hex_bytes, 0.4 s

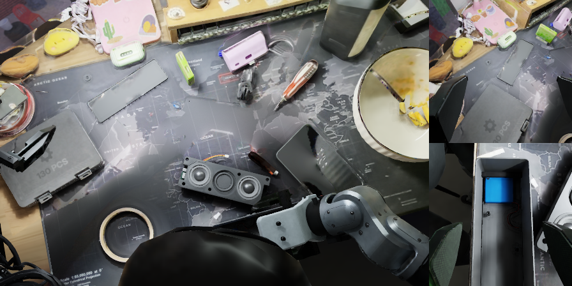R 79 675 -12, -61 77 -17, -26 1 97, 68. L -254 536 135, 40 57 72, 89 -7 -44, 82. Camera 727, 0 98 19, 100 0 0

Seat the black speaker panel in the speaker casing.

8F17FC6DB80080080028A800800800800800800000
